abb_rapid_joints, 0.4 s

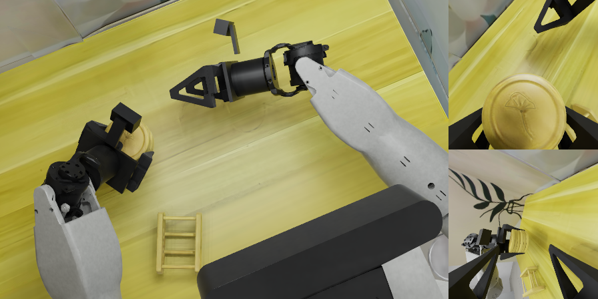R joints 3 -22 20 107 -89 -54 -2, 465 13 161, 26 93 -26, 21 -32 -93, 89. L joints -13 14 -4 -120 -43 45 78, 424 136 116, 30 -50 -81, -84 -55 3, 79. Camera 167 64 1249, 16 -7 -98, -38 -92 0
T_ROB_R: MoveAbsJ [3.0,-21.7,19.9,106.6,-88.7,-54.3,-2.3], vmax, fine, tool0;
T_ROB_R: g_MoveTo 89.4;
T_ROB_L: MoveAbsJ [-12.7,13.9,-3.6,-120.4,-43.0,45.1,78.4], vmax, fine, tool0;
T_ROB_L: g_MoveTo 78.8;

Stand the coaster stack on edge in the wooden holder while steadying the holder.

T_ROB_R: MoveAbsJ [-11.8,-23.4,38.3,93.0,-96.8,-54.6,5.7], vmax, fine, tool0;
T_ROB_R: g_MoveTo 89.3;
T_ROB_L: MoveAbsJ [-14.0,9.3,7.9,-116.8,-38.3,37.5,74.7], vmax, fine, tool0;
T_ROB_L: g_MoveTo 68.3;
